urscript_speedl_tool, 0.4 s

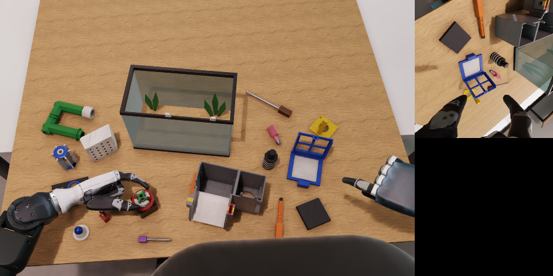R 276 679 245, -37 80 47, -81 -52 25, 45, tips 11 88 175, 12 148 182, -3 97 122, -22 100 124, -41 101 123. L -141 798 263, 92 24 -31, 30 10 95, 41, tips -10 92 176, -10 148 186, 4 98 123, 23 100 124, 41 103 123. Camera 886, 0 89 45, 100 0 0

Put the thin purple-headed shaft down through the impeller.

speedl(in_tool([0.000, 0.000, 0.000, 0.00, 0.00, 0.00]), a=5) # right
rq_move(124) # right
set_thumb([0.000, 0.000, 0.000]) # right
set_index([0.000, 0.000, 0.000]) # right
set_middle([0.000, 0.000, 0.000]) # right
set_ring([0.000, 0.000, 0.000]) # right
set_little([0.000, 0.000, 0.000]) # right
speedl(in_tool([-0.083, -0.082, -0.035, -0.11, 0.23, -0.04]), a=5) # left
rq_move(152) # left
set_thumb([0.000, 0.000, 0.000]) # left
set_index([0.000, 0.002, 0.000]) # left
set_middle([0.000, 0.000, 0.000]) # left
set_ring([0.000, 0.000, 0.000]) # left
set_little([0.000, 0.000, 0.000]) # left
